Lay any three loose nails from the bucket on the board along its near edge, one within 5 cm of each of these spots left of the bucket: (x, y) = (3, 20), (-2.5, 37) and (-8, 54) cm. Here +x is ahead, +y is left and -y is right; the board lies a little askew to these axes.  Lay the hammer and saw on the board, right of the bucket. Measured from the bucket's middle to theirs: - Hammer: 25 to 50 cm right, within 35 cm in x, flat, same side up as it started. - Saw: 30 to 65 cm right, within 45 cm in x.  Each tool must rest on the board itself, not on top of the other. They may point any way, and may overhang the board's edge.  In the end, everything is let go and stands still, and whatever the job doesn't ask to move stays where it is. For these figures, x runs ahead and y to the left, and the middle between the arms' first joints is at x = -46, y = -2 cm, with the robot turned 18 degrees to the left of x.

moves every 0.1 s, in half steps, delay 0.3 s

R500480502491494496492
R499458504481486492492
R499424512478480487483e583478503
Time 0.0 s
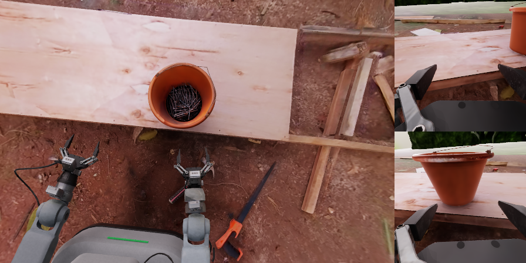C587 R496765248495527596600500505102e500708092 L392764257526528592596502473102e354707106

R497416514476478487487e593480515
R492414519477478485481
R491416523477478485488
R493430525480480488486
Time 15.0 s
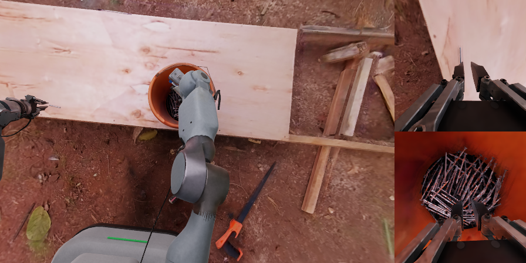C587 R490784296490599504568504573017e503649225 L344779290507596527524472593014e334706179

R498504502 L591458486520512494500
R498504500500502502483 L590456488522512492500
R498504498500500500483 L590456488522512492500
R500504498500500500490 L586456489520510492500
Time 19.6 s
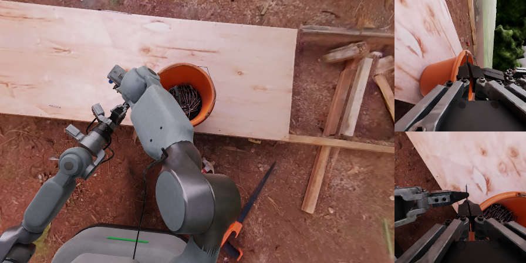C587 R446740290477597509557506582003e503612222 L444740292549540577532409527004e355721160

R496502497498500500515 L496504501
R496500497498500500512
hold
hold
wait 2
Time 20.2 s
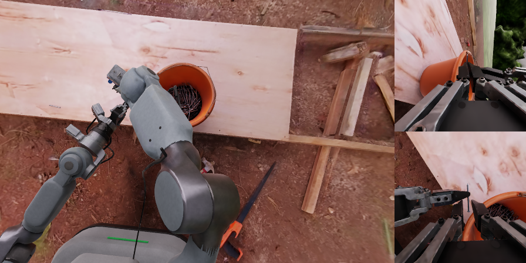C587 R446740289477597509557506582016e503612222 L444740292549540577532409527004e355720160

R517488497502504500500 L477504501
R534476493502508500500 L454506503
R555480493503524496500 L418528501487494505497
R561492492504540493500 L398548497472488508498
R561502484504546493500 L395560494461482512497
R556500485506544493500e521472480 L402566492456478515497
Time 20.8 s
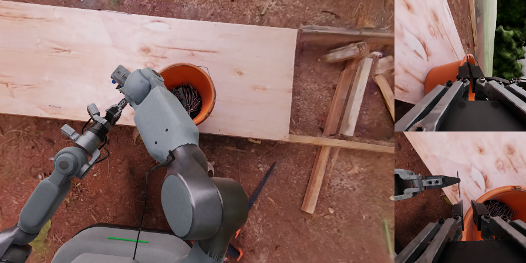C587 R452737289479597512565504576016e508609220 L435744292547545576533411532004e351719159

R558500486506544493500e512470482 L407564493454476515497
R566502489506546491500 L407568495452476514497
R572504487506550491500 L407570495452476514497
R574504487506552491500 L409572495452476514497
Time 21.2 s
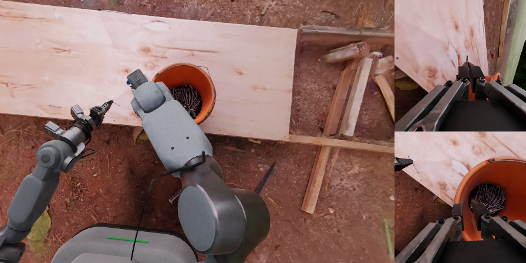C587 R463737288488597521585499553016e513605217 L416757289533568565535427559004e349718162

R575514485504554491500 L409578495452478514497
R577524485502556490500e546544497 L407584495454478515497
R571560482492550490500e547582512 L430582502469484510497
R556590477483544494500 L456578507485492505497
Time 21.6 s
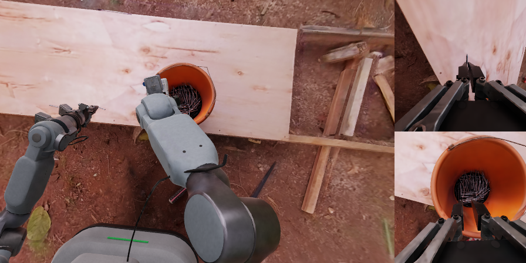C587 R477738286503596527598492518016e516604215 L397773286514590541530457585004e351716173

R532614484477524495500 L481558502494498501498
R517626489472508498500 L494536499
R506604493478502499500e492620519 L506514501498500500514e490492508
R507572497486504499500e501600504 L506506499498500500511e486492509
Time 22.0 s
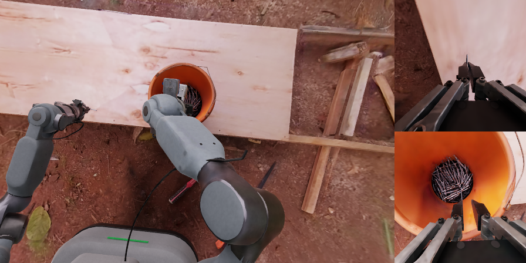C587 R491751282517597516598485487016e521617217 L384788286505597525523475594004e353714182

R502534502494504501500 L501498504502502500509
R501512504
R499498506 L504500501
L504500499
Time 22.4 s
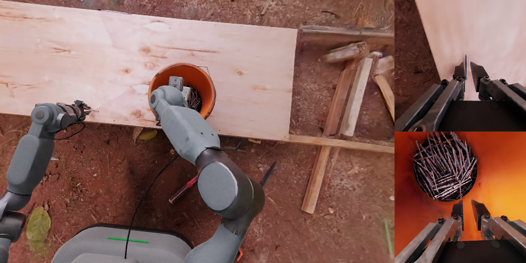C587 R492769279518598501598482487016e520637221 L384791286505597523523476594013e352713183

L504500499
L504500499
L504498501
L504498501
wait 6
R501516506 L500478500
R501532513 L498456498
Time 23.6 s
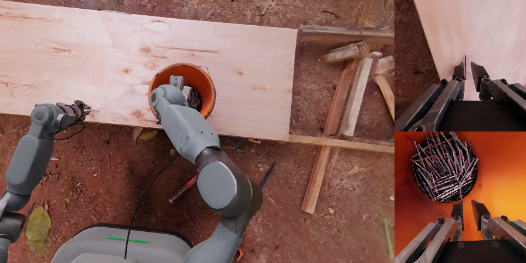C587 R492769280518598501598482487016e519641221 L384791286506597524523475594014e351713183

R500556520e493572496 L483418484500498500523
R502570527e487592493 L467394473500498500523
R501562513 L449390461504500499540e418468473
R499542504 L441400449504500499540e402458463
R501522504 L446428454502500502540
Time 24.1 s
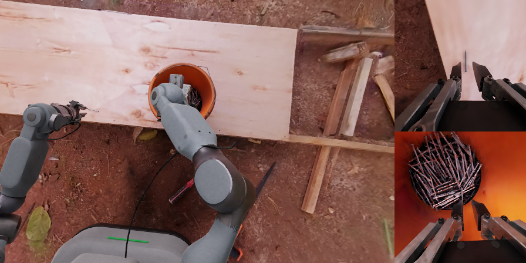C587 R493779284519598501598481488016e517648221 L380777282505597522523477595033e344711181

R500516500e504528491 L470448469502500500531
R500510500e510524490 L487476485500500500518e456468497
R499510496 L493492496500500500508e458464507
R500506498500502502484
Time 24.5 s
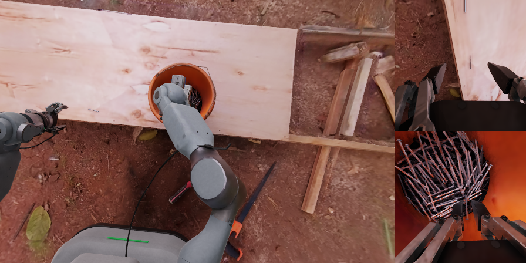C587 R493784285519598501597482488016e515656221 L371763275506597524523476594078e332705176

R501506496500502502484
R501506496500500500491 Le473472511
R500504498 Le467462513
R500486498 L494500501
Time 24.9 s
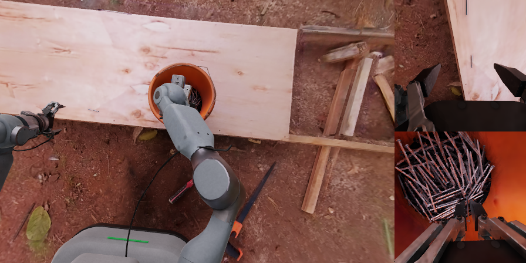C587 R492785285518598501598482487003e515658220 L370761273506597524524476594091e325700177

R500468498e524490493
R493428503504498503498e543470489 Le480474510
R483404505505496505498 Le473464513
R470384508507492506498 L494500501
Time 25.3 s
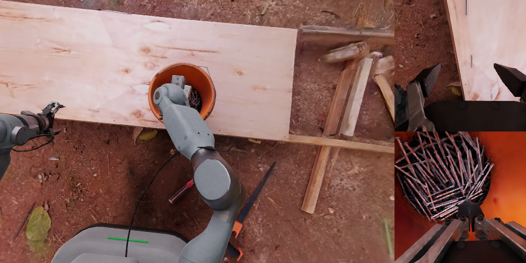C587 R493783285519598501597481487003e518656219 L370761273506597524524475594091e321695178

R466380507509488506498
R468382506509488508498e545448481
R472390504507490506498e539456482 Le481472512
R475418503505494505498 Le479466514
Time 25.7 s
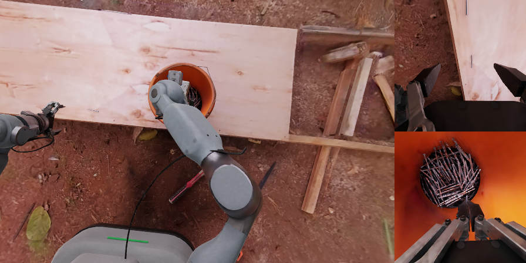C587 R490765286517598505598484490003e525649217 L370761273506597524524475594091e318691180

R479440502505494505498 L494500501
R494472499
R498490498
hold
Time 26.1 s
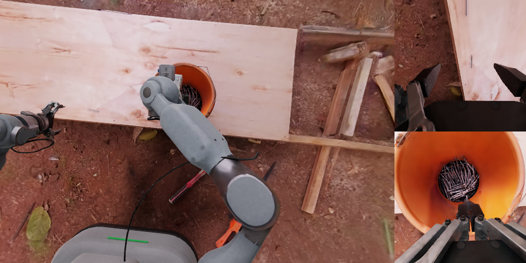C587 R485745287512599511599488496003e531640215 L370761273506597524523475594091e315688181

hold
hold
hold
hold
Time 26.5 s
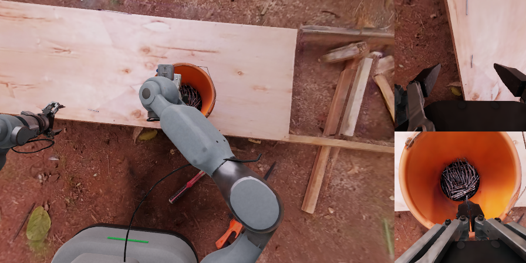C587 R485743287512599511599489496003e532638214 L370761273506597524523475594091e315687181

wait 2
R480498500500498500498
R458498497502494502498
R411494494505488505498
R381490491507486508498
R357490488504482509498
R360490487504480509498
R360498487506480509498e446534523
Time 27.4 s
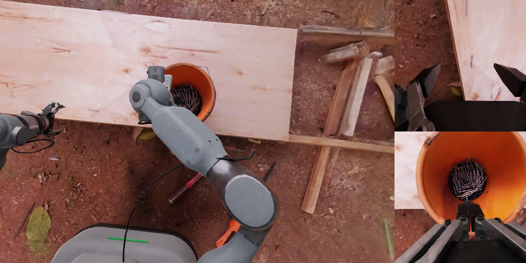C587 R474742286509599514600490500003e529639216 L370761273506597524523475594091e315687181

R360506487506482511498e443544521
R382552486502486509498
R411590496503488507498
R460626496
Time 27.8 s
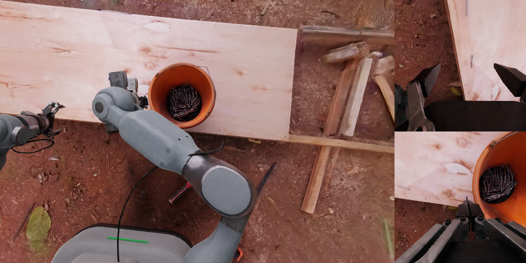C587 R447741284502598519599496513003e518642221 L370761273506597524523475594091e315687181

R493640496
R510642500
R508640500
R506612501
